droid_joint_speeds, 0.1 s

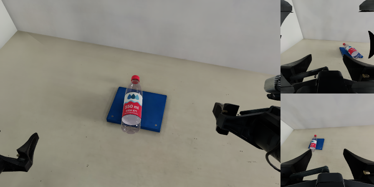R joints 14 58 -54 10 38 6, 291 -187 318, 73 31 -61, 20 -95 -25, 99. L joints 0 -1 1 4 21 -7, 174 306 191, 96 6 -27, 7 -100 4, 99. Camera 18 -54 691, 58 16 -80, 26 -97 0

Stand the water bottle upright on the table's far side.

[0.21, 1.05, -0.95, 0.11, 0.31, 0.22, 0.00, 0.00, 0.00, 0.00, 0.00, 0.00, 0.00, 0.00]
